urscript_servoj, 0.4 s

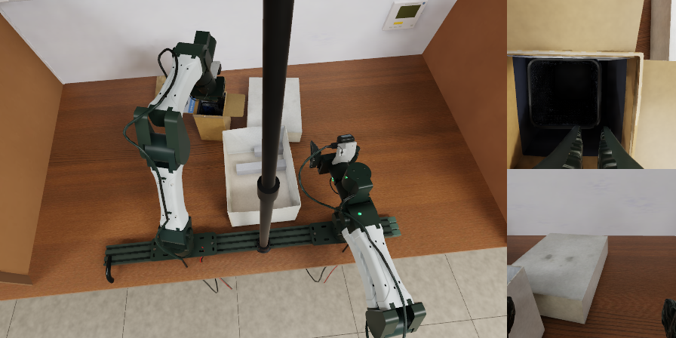R joints 6 0 0 -5 0 4, 240 -217 188, 99 12 -8, 12 -99 -5, 93. L joints -15 120 115 -69 1 -5, 452 124 185, 27 -9 -96, -18 -98 4, 15. Camera -190 34 890, 46 -3 -89, -9 -100 -2
servoj([0.1117, 0.0054, -0.0016, -0.0861, -0.0069, 0.0611]) # right
rq_move(0) # right
servoj([-0.2693, 2.0927, 2.0013, -1.1966, 0.0142, -0.0882]) # left
rq_move(214) # left

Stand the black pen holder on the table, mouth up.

servoj([-0.2788, 2.1683, 1.9077, -1.0728, 0.0336, -0.1069]) # left
rq_move(216) # left
